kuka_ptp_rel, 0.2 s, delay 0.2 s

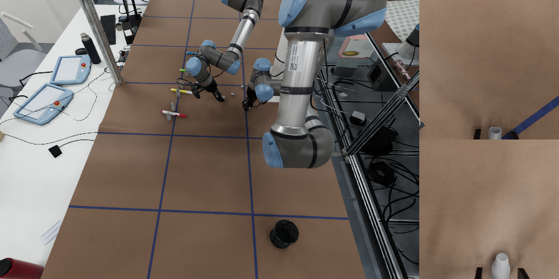R joints 25 -10 33 -95 128 39, 352 121 21, -47 -18 -87, 36 -93 0, 47. L joints -6 -102 -113 -105 -90 -228, 194 187 15, 8 -6 -99, 65 76 0, 40. Camera 383 1114 1006, 2 -57 -82, -100 -3 0

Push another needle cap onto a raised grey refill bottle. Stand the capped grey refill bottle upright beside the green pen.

R: PTP_REL {A1 -0.05, A2 -0.15, A3 0.29, A4 -0.04, A5 -0.15, A6 -0.02}
R: GRIP(0.0)
L: PTP_REL {A1 0.02, A2 0.07, A3 -0.03, A4 0.01, A5 0.01, A6 -0.01}
L: GRIP(0.1)
